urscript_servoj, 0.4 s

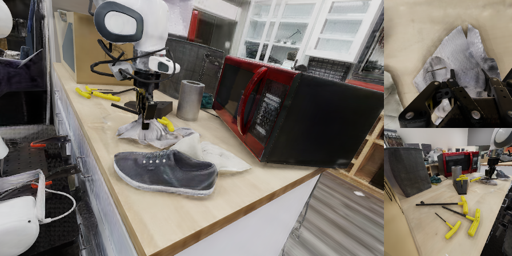R joints -55 -7 40 -153 7 149 -12, 404 -117 44, 1 -1 -100, 17 99 -1, 42. Camera 136 -652 294, 62 69 -37, 78 -59 19
servoj([-0.9589, -0.1230, 0.6964, -2.6685, 0.1137, 2.5962, -0.2123])
rq_move(133)

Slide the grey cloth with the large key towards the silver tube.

servoj([-0.9666, 0.0171, 0.7475, -2.5380, -0.0351, 2.5634, 0.0075])
rq_move(224)
